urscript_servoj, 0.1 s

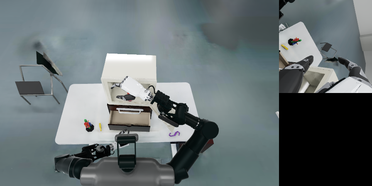R joints 111 -43 25 100 -52 2 -7, 319 77 610, 13 83 -54, 37 47 81, 46, tips 10 105 204, 8 177 212, -5 121 139, -23 127 137, -41 133 146. L joints -16 28 -20 -98 -54 -5 -4, 326 39 100, 84 -42 34, 4 -58 -81, 21, tips 4 112 199, 6 163 203, 14 120 137, 31 123 129, 49 129 136. Camera -140 -47 1267, 57 0 -82, 2 -100 1
servoj([1.9363, -0.7476, 0.4412, 1.7427, -0.9137, 0.0432, -0.1145]) # right
rq_move(132) # right
set_thumb([0.010, 0.105, 0.204]) # right
set_index([0.008, 0.177, 0.212]) # right
set_middle([-0.005, 0.121, 0.139]) # right
set_ring([-0.023, 0.127, 0.137]) # right
set_little([-0.041, 0.133, 0.146]) # right
servoj([-0.2771, 0.4859, -0.3481, -1.7150, -0.9431, -0.0809, -0.0707]) # left
rq_move(200) # left
set_thumb([0.004, 0.112, 0.199]) # left
set_index([0.006, 0.163, 0.203]) # left
set_middle([0.014, 0.120, 0.137]) # left
set_ring([0.031, 0.123, 0.129]) # left
set_little([0.049, 0.129, 0.136]) # left

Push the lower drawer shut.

servoj([1.9009, -0.8316, 0.4933, 1.7493, -0.8405, -0.0088, -0.1099]) # right
rq_move(118) # right
rq_move(186) # left
set_thumb([0.004, 0.113, 0.199]) # left
set_index([0.006, 0.162, 0.203]) # left
